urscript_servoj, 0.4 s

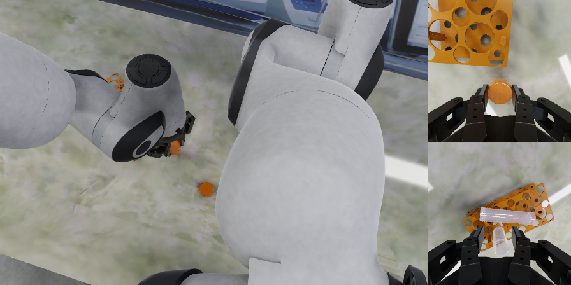R joints 63 24 -56 -119 22 127 -18, 553 -139 168, -7 -4 -100, -55 -83 7, 40. L joints 15 17 -22 -145 16 161 -127, 451 143 44, 1 -1 -100, 87 -49 1, 32. Camera 172 -50 872, 36 12 -93, 31 -95 0
servoj([1.0962, 0.4193, -0.9776, -2.0781, 0.3898, 2.2091, -0.3101]) # right
rq_move(134) # right
servoj([0.2616, 0.2962, -0.3769, -2.5307, 0.2836, 2.8023, -2.2140]) # left
rq_move(159) # left

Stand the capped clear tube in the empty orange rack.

servoj([0.9919, 0.4970, -0.8654, -1.9181, 0.2892, 2.0867, -0.6270]) # right
rq_move(135) # right
rq_move(255) # left
